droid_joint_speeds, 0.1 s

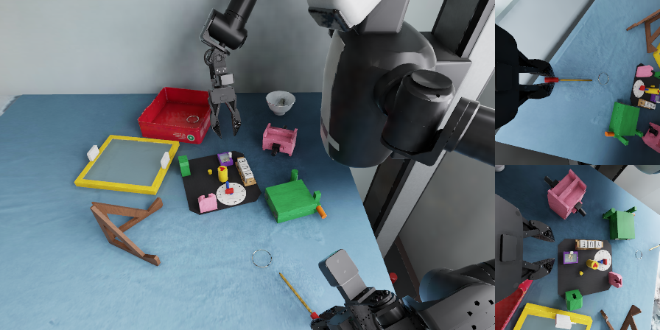R joints -134 -39 158 -113 -58 1 37, 375 -153 67, -12 39 -91, 96 29 0, 44. L joints 85 39 64 -128 18 11 -61, 159 452 31, 25 -39 -88, -84 -54 0, 14. Camera 315 703 724, -1 -73 -68, -100 1 0

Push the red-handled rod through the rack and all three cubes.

[0.00, 0.00, 0.00, 0.00, 0.00, 0.00, 0.00, 0.52, 0.02, -0.03, 0.08, -0.03, 0.03, 0.01, -0.04, 1.00]
